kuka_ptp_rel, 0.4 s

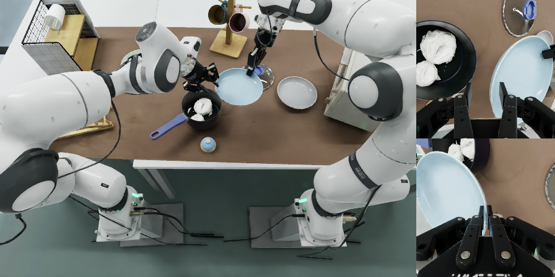R joints 0 12 21 -101 22 93 -36, 452 -117 189, -45 29 -84, 68 -50 -53, 8. L joints -23 -24 -22 -143 -40 142 -32, 364 35 204, 15 -49 -86, 26 -82 51, 44. Camera -207 19 930, 44 3 -90, 3 -100 -1

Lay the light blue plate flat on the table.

R: PTP_REL {A1 -0.04, A2 -0.64, A3 -0.22, A4 -1.97, A5 -1.73, A6 -0.67, A7 -5.95}
R: GRIP(0.4)
L: PTP_REL {A1 2.64, A2 -8.74, A3 4.17, A4 0.82, A5 4.99, A6 -12.77, A7 -1.33}
L: GRIP(43.6)
